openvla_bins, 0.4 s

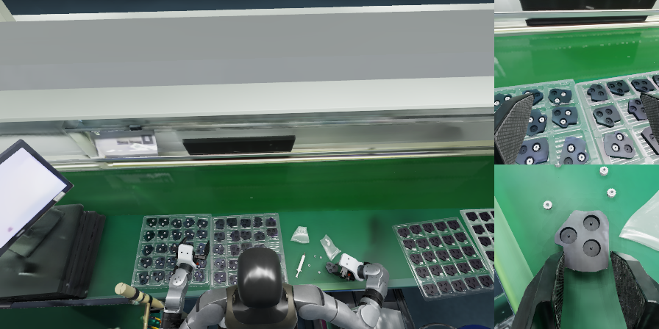R 354 416 1109, -58 19 79, 44 -74 51, 33. L -187 285 1053, 21 -62 75, 98 14 -16, 82. Camera 1177, -1 -56 -83

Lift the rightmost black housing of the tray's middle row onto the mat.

128 132 135 128 128 128 71 128 128 128 128 128 128 255
